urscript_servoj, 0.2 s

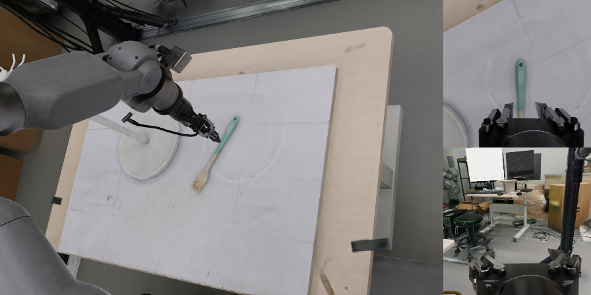R joints -103 63 53 119 30 -8 -21, 419 -317 139, 93 27 -26, 28 -96 -1, 88. L joints 118 54 -33 -87 -111 40 19, 414 426 54, -13 6 -99, -43 -90 0, 37. Camera 153 -212 869, 23 58 -78, 16 -81 -56
servoj([-1.7951, 1.1017, 0.9281, 2.0750, 0.5155, -0.1465, -0.3715]) # right
rq_move(0) # right
servoj([2.0630, 0.9482, -0.5816, -1.5225, -1.9349, 0.7059, 0.3288]) # left
rq_move(147) # left

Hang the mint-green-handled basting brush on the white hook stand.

servoj([2.0897, 0.9533, -0.5887, -1.5088, -1.9381, 0.6922, 0.3207]) # left
